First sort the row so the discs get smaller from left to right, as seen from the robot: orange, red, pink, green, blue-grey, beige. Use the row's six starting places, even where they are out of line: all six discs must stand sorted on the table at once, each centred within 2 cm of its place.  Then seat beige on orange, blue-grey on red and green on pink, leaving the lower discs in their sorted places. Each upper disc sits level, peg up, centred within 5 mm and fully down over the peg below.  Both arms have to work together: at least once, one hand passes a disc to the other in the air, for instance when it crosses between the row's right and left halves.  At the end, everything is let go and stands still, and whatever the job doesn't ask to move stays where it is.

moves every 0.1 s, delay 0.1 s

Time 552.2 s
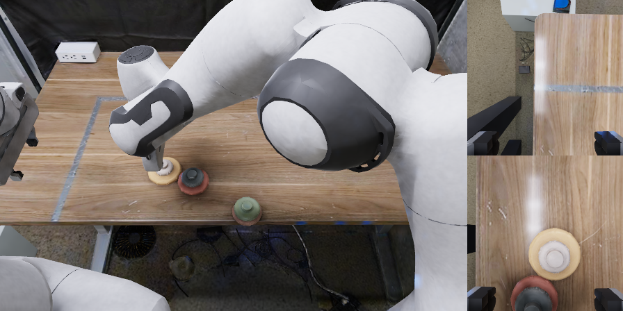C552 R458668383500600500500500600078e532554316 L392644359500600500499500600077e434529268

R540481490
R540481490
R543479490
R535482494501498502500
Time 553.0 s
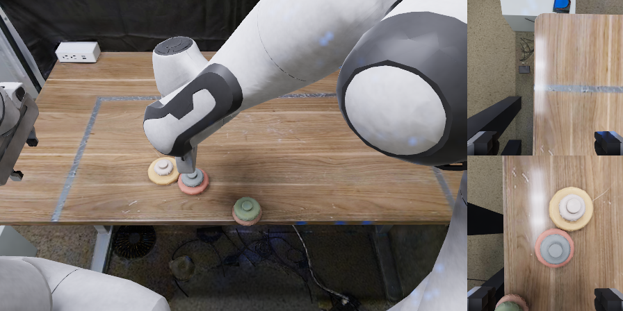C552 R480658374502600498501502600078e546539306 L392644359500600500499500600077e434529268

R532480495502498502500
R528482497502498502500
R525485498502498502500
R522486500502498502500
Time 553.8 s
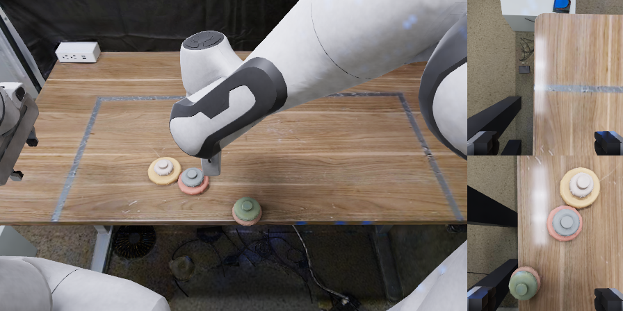C552 R492652368502600498501502600078e556533298 L392644359500600500499500600077e434529268

R513490505502498502500
R513490505502498502500
R511491506502498502500
R508491506502498502500
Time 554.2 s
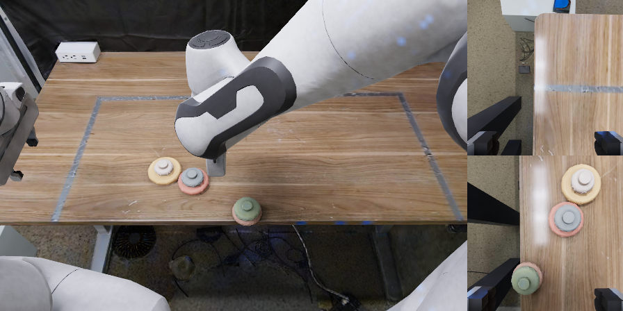C552 R494651368502600498501502600078e557532296 L392644359500600500499500600077e434529268

R506492507502498502500
R505493508502499502500
R504494508502499502500
R504494508502499502500
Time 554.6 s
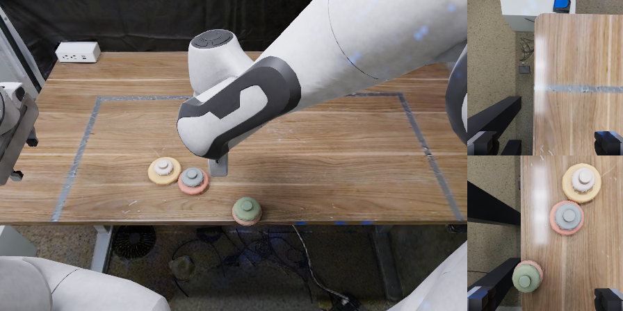C552 R495651367502600498501502600078e558532296 L392644359500600500499500600077e434529268

R504495507502499502500
R503496504
R501498501
hold
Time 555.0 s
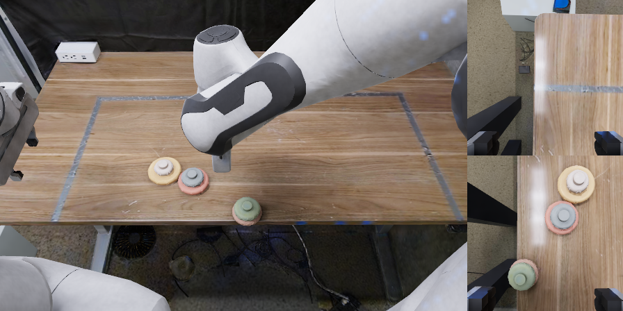C552 R496649370500600500500500600078e559531295 L392644359500600500499500600077e434529268

hold
hold
R498501500
R498501500
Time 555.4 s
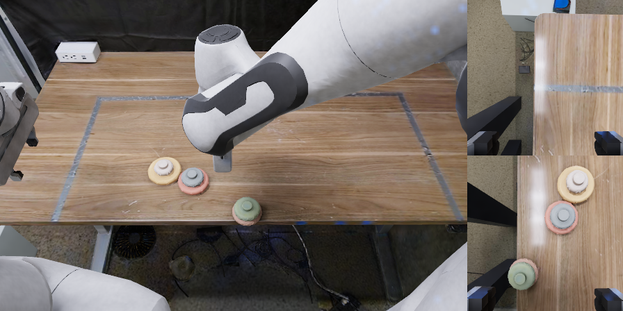C552 R496649369500600500500500600078e559531295 L392644359500600500499500600077e434529268

hold
hold
hold
hold
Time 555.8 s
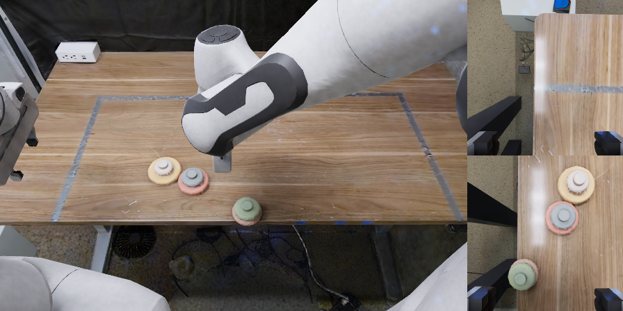C552 R496649369500600500500500600078e559531295 L392644359500600500499500600077e434529268

hold
hold
hold
hold
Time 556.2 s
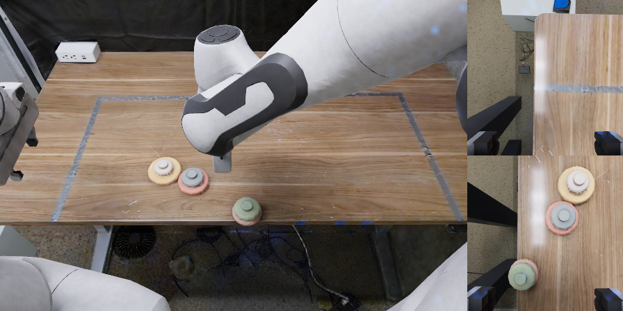C552 R496649369500600500499500600078e559531295 L392644359500600500499500600077e434529268

hold
hold
hold
hold
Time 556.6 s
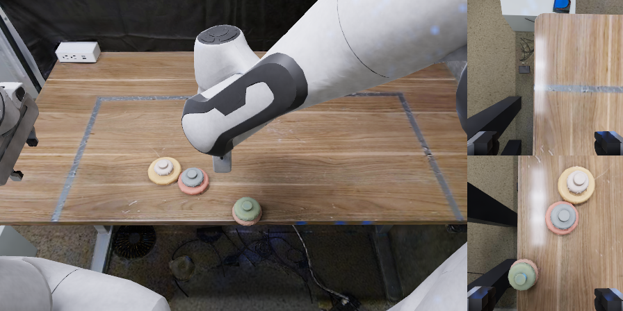C552 R496649369500600500499500600078e559531295 L392644359500600500499500600077e434529268

done
